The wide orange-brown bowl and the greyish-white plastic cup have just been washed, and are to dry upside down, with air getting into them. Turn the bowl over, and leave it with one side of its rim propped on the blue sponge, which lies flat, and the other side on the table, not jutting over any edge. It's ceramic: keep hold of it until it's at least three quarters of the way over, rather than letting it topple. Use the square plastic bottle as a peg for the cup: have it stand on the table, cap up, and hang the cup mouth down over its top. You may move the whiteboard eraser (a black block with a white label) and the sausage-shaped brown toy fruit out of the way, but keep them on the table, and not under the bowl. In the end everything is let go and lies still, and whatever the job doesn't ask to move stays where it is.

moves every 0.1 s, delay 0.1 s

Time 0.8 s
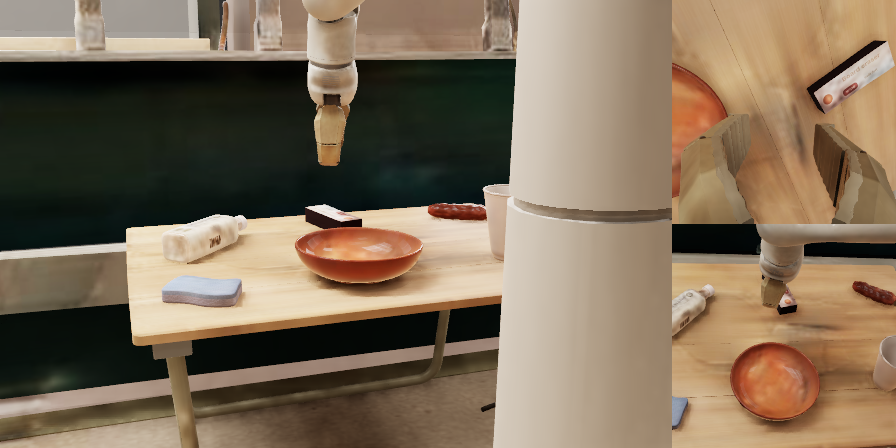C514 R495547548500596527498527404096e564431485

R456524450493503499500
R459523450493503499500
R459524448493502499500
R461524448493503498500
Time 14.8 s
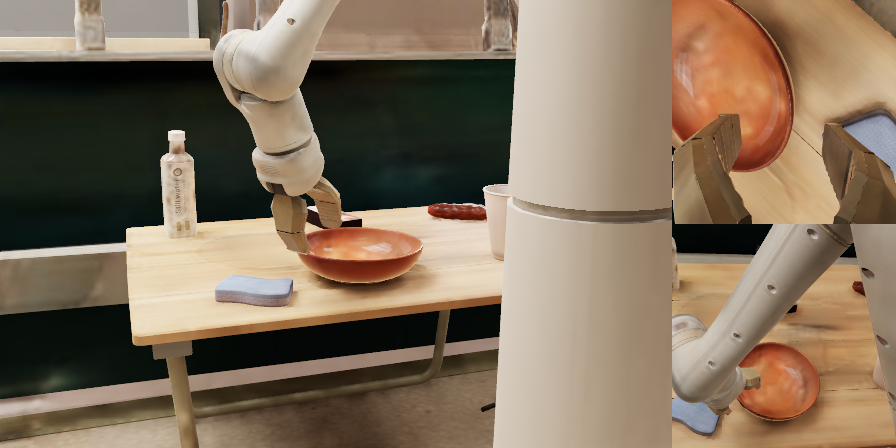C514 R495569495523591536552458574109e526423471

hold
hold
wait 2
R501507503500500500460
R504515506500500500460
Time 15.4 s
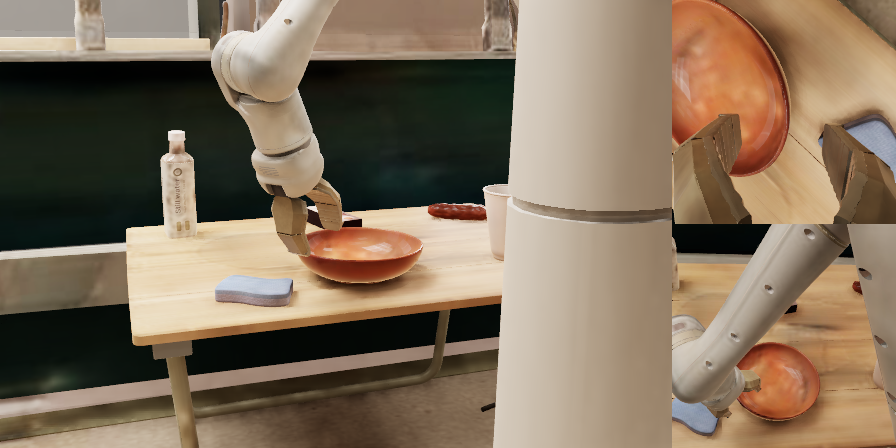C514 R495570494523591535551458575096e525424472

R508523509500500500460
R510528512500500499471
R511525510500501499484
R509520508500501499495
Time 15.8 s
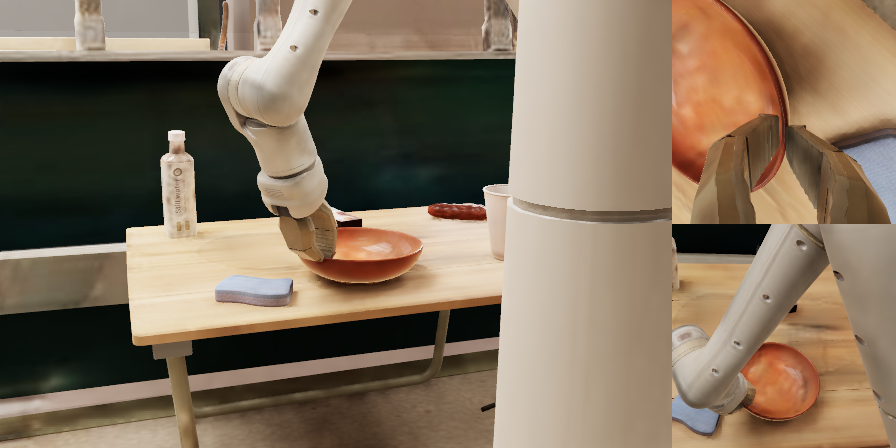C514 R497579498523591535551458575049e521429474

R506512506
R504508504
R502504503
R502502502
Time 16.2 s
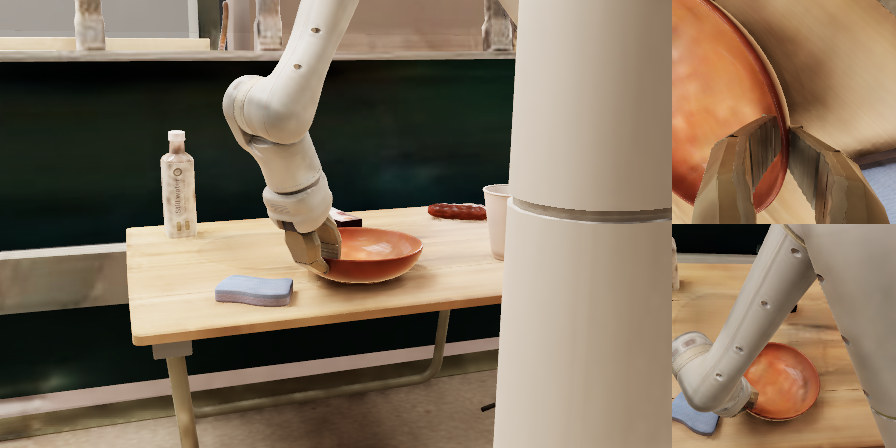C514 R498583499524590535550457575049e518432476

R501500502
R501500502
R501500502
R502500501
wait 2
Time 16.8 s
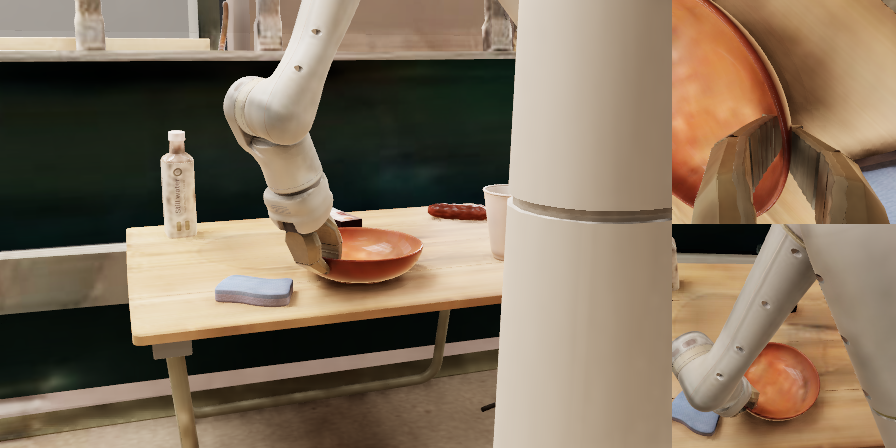C514 R498583499524590535551457575049e518432476

hold
R500500500500500500460
R500500500500500500460
R500500500500500500465
R500500500500500500485
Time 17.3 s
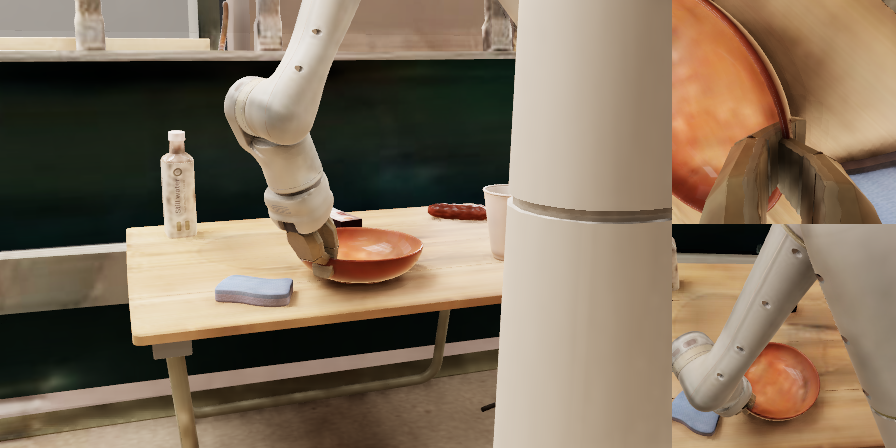C514 R498583499524590535551457575010e519432476

R500500500500500500491
R500500500500500500491
R500500501500500500491
R501488501499501501491
R501476502498503502491
R502463510492510509491
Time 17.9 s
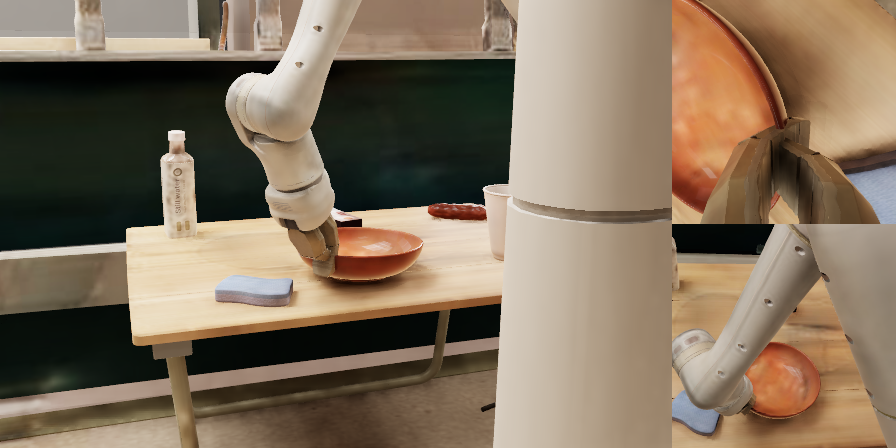C514 R499579499524591533553459575010e526429476

R504457518487516516491
R507455527486521519491
R508458526486522519491
R504463524486521520491
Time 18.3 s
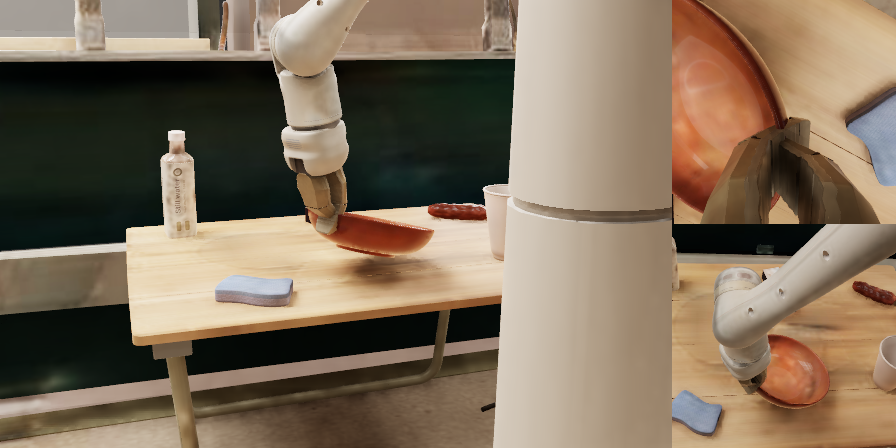C514 R500566504510599511572486567010e547421475

R504465524487521521491
R500468522489521521491
R497471520490521522491
R492473517492520523491
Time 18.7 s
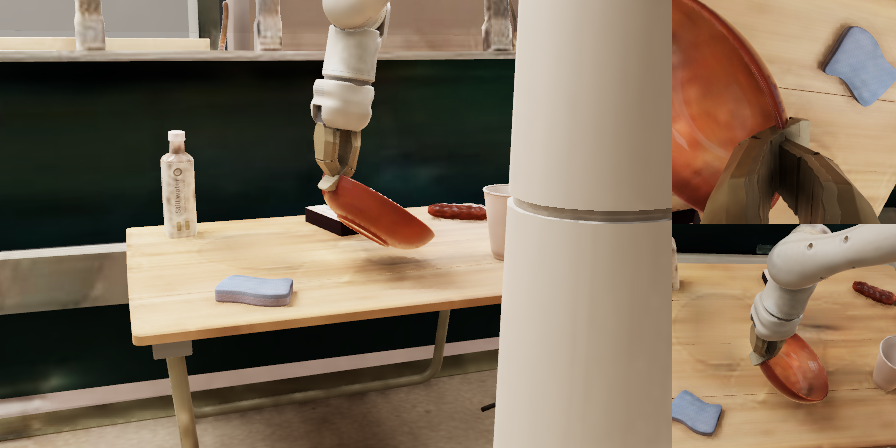C514 R499553511481598492588520544010e569420474

R490474516493520523491
R485474513495520524491
R481475512496520524491
R477477509498519524491
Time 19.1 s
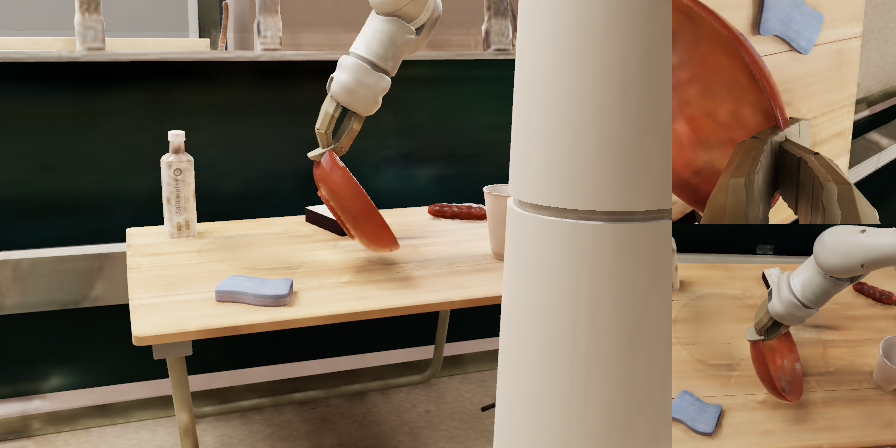C514 R493543516448585493584553515010e585423473

R473480507499519525491
R468483504500519525491
R466486502502519524491
R460491499504518524491
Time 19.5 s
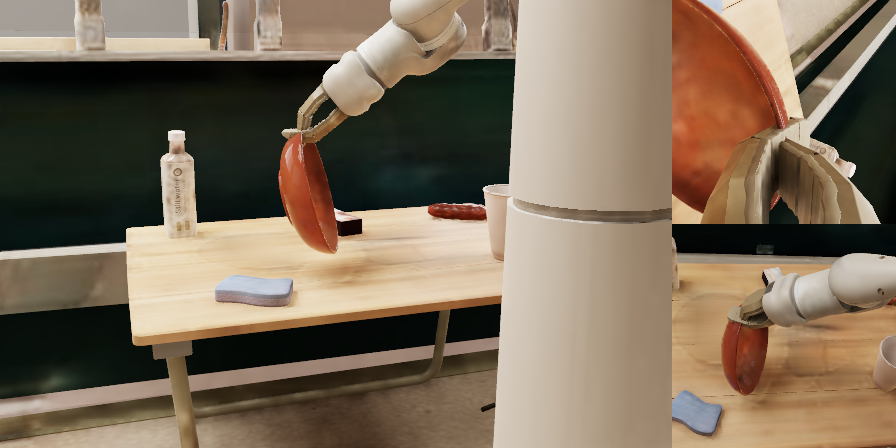C514 R479535519420558515558581493009e595430475

R456495497505518524491
R452503494506517523491
R447508491507516522491
R444514488508515521491
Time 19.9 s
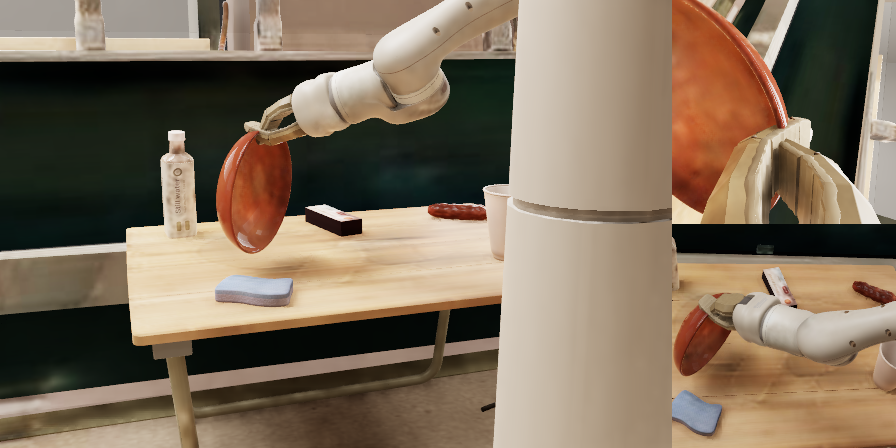C514 R462533521414525544525597492009e586446487

R444519486509515520491
R453519486507512516491
R461516487504508512491
R478508492502504506491
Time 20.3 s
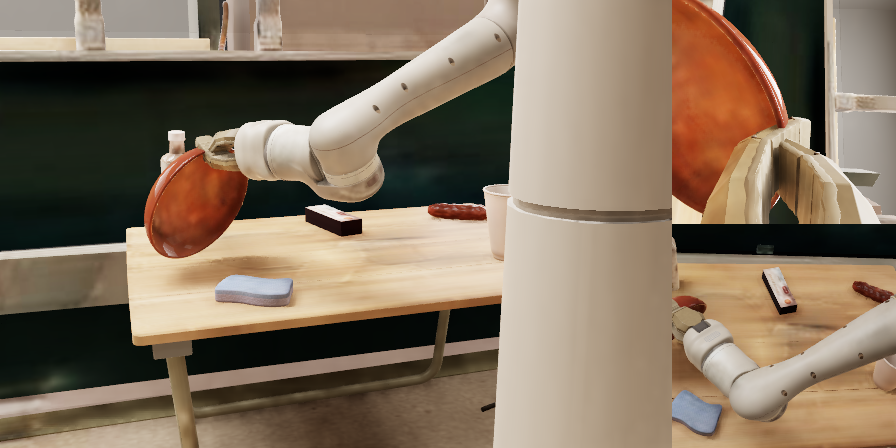C514 R445539518421500561501600501009e566469503

R489502495
R497496499
R498494500
R498494500
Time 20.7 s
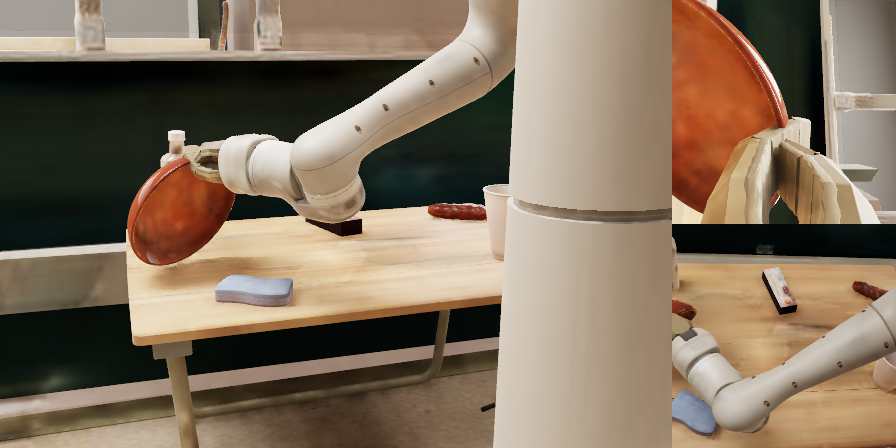C514 R443541517421500561500600500009e560475505

R498494500
R498496500
R498496500
R499497500
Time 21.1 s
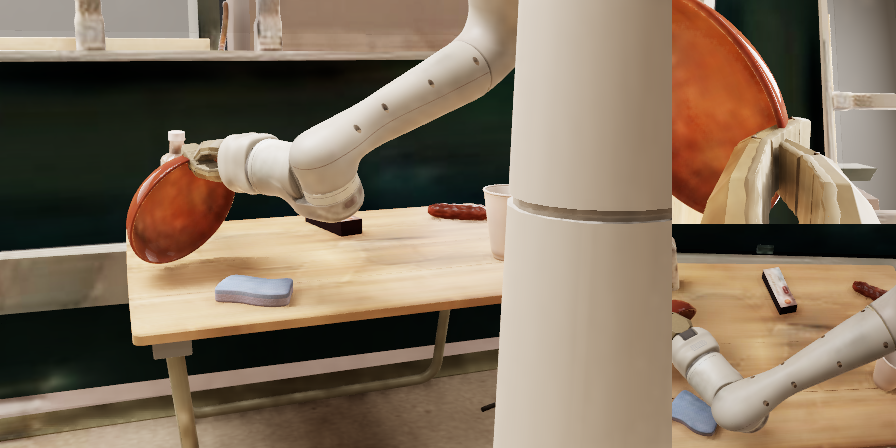C514 R443540517421499562499600501009e560475505

hold
hold
hold
R504503497501500502506
R508507493502500503500
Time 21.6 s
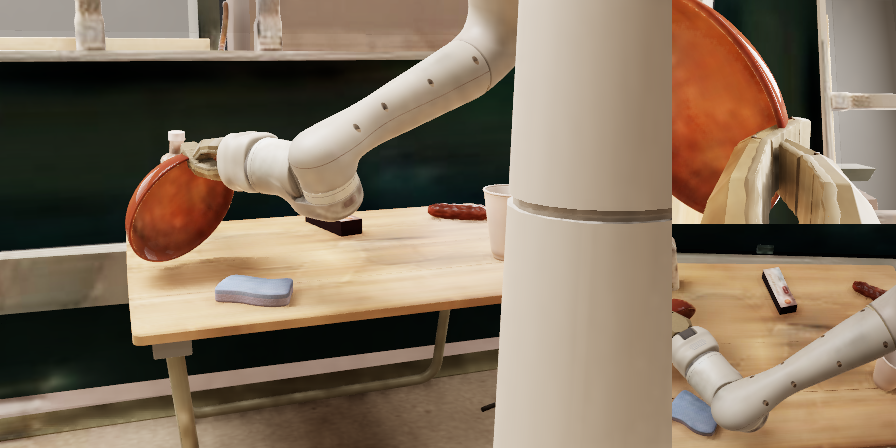C514 R443539517421498562498600502009e560476506

R514516489502500502500
R517519487502500502500
R519520485500499500500
R521521484497499498500
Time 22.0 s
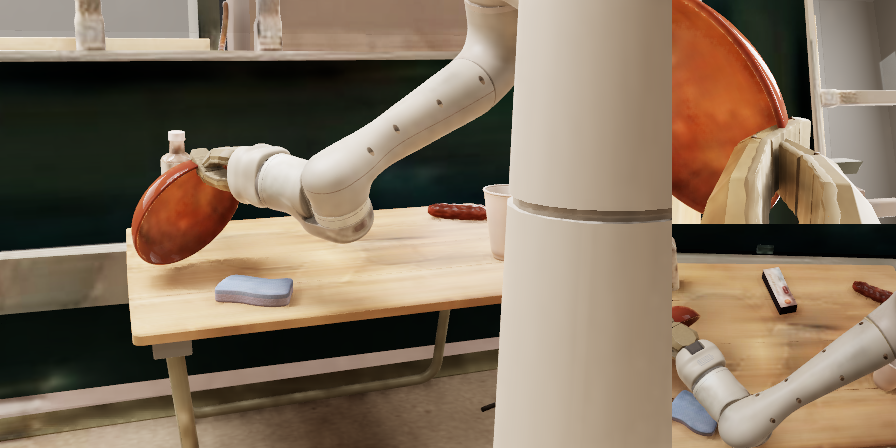C514 R448543512421492561494600506009e560482507

R523520484496500497500
R524524483496501495500
R524529483495500494500
R524531483494500494506e519519501
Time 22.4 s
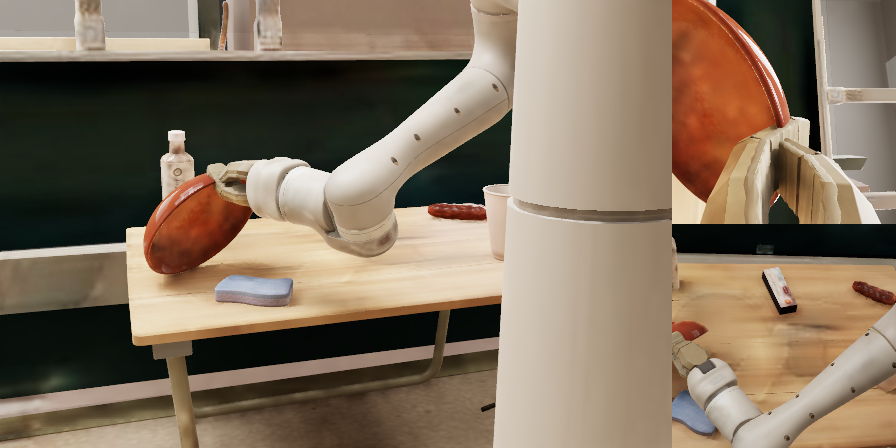C514 R456548506421496562497600503012e564485507

R523534483494500494500e520524502
R523536483494500494506
R522538484494500493506
R521539484494500493506
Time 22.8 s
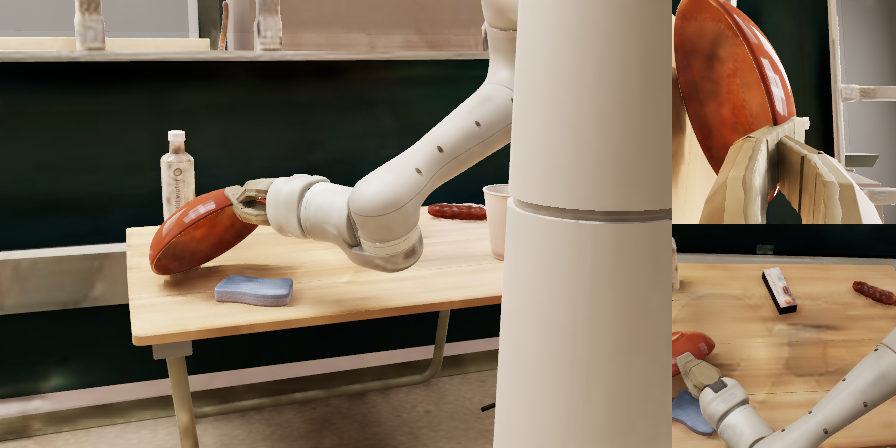C514 R463555500421502562502600499019e569492508

R519539486494500493506e516525500
R518539487494499493506e519526500
R517537490494500494506
R514534490495500494506
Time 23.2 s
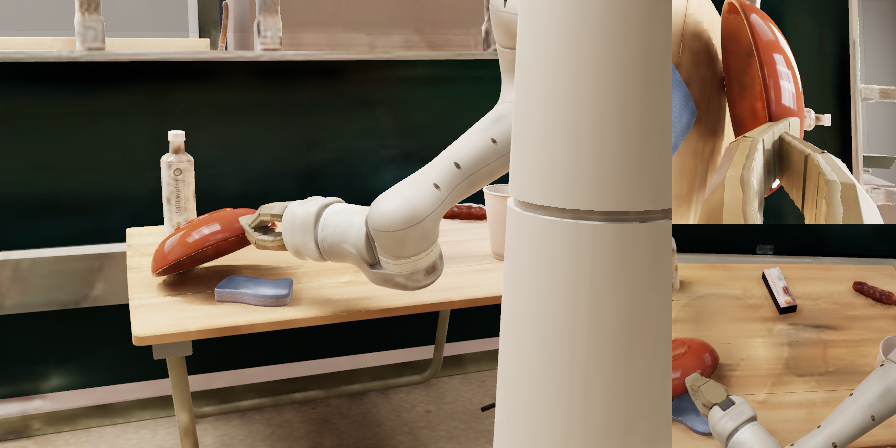C514 R468564497421508561506600496025e573497508

R512529492495500494500
R510525494496500495506e511514499
R507519495497500496500e513514498
R507516496497500497500
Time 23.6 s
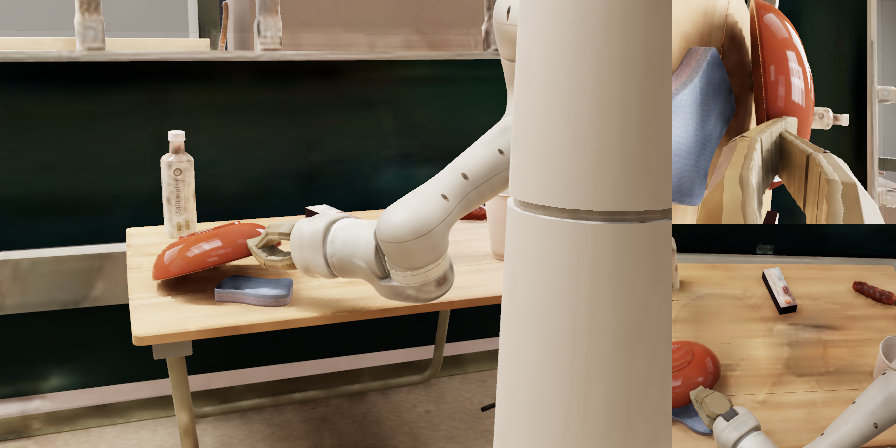C514 R471571494422513561511599493028e575502508

R505512497497500498506
R504511498
R504510498
R504509498
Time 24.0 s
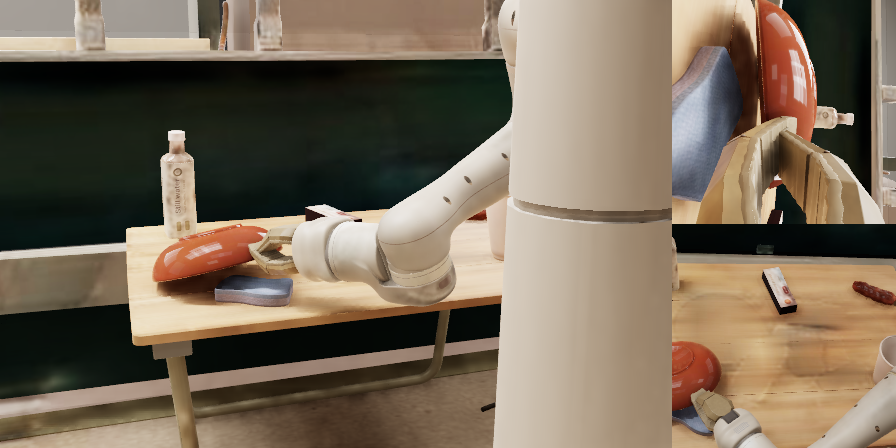C514 R471572494422514561512599492028e576503508

R504509498
R504509498
R503507498
R502505499
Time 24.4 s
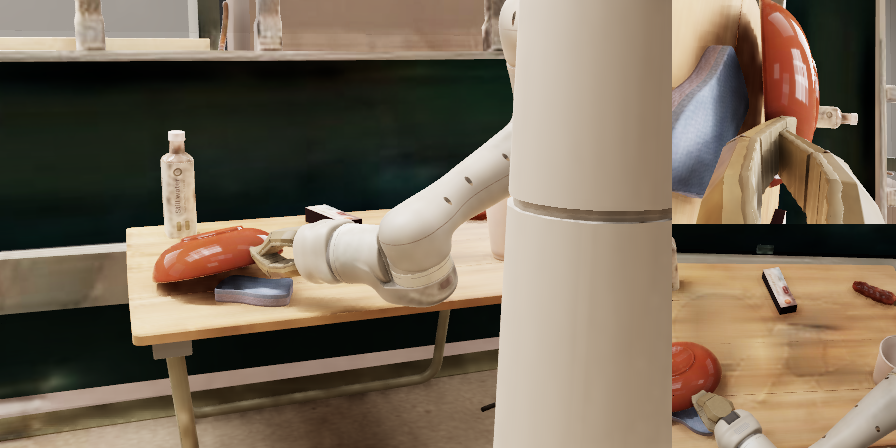C514 R472573494422516561513599490029e577504508

R501503499
hold
hold
hold
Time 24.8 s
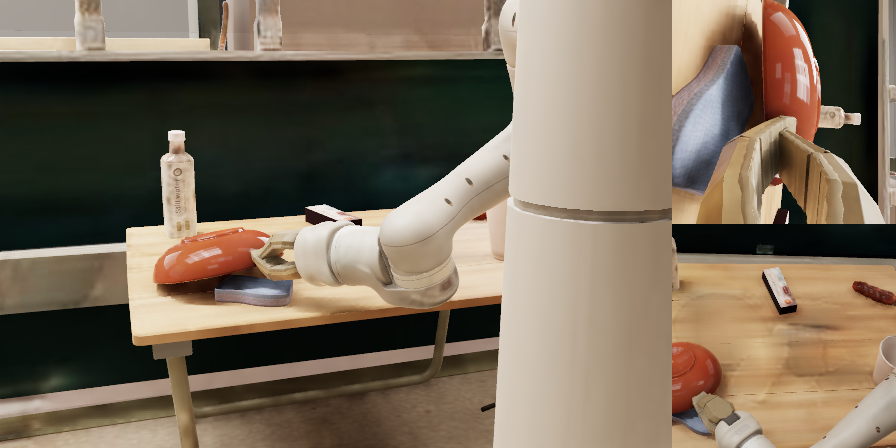C514 R472574494422517561513599490029e577504508

hold
R505502496498500497514
R509504492495500494500
R511494490498500497496
R514490489501500500490
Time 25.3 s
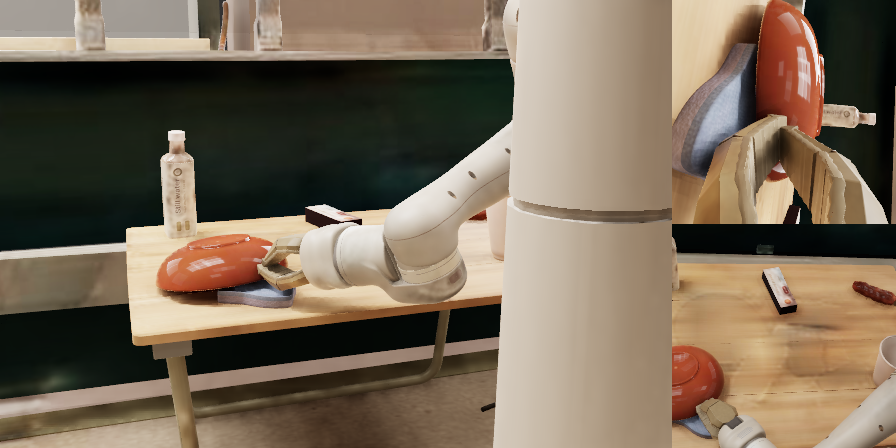C514 R476577491424525560520597485037e579501507

R516477487501500501494
R517464485e531483489
R510471493e525487491
R503486501
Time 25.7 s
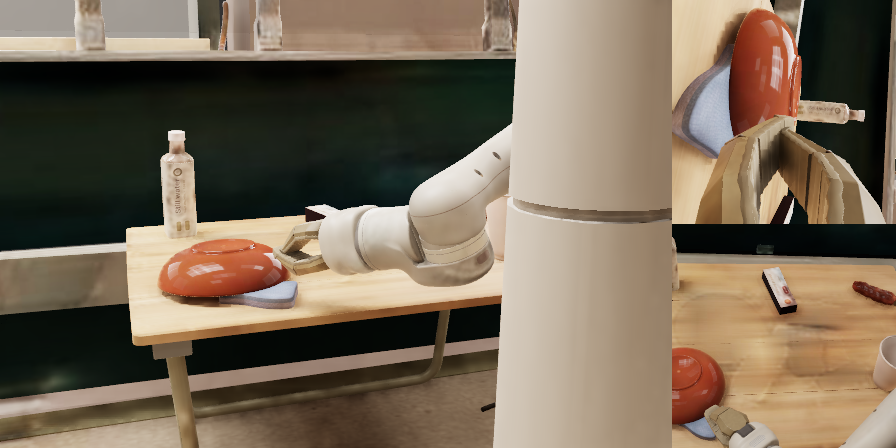C514 R482569486424525560520597485032e585499505

R498495502
R498496501
R498496501
R498496501
R499497501
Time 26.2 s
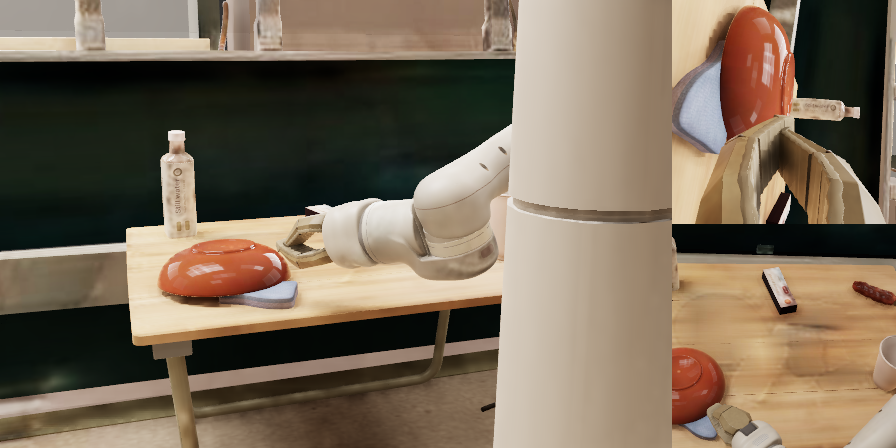C514 R482568486424524560519597485032e587498504

R499498501
hold
hold
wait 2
R504488497500500500540
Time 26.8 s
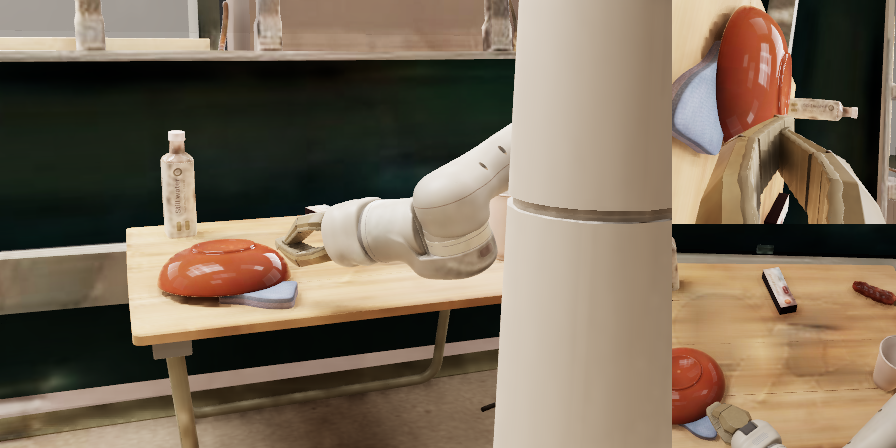C514 R482567486423524560519597486032e589496504

R508476494500500500540
R525471501497503507540
R541472510494507513540e564484472
R555488522491510518540e576497466
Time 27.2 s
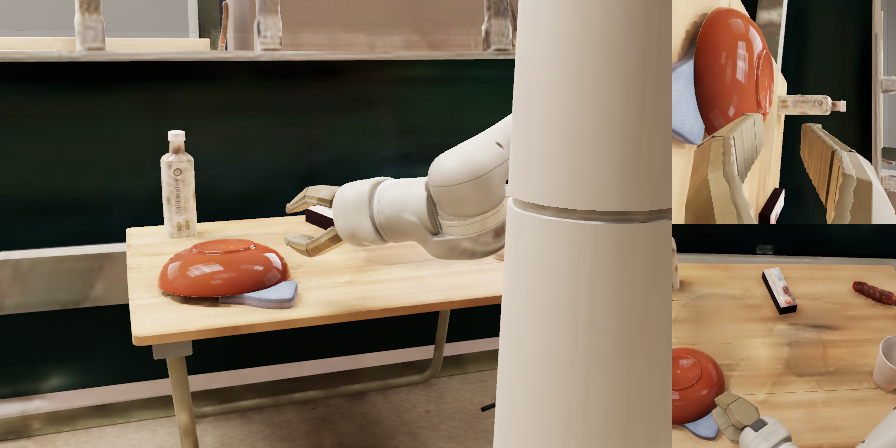C514 R490557486423520561509598480093e600492499

R559500529489513521539
R563514533487514521523
R562516532487513522509
R563518532487514521500
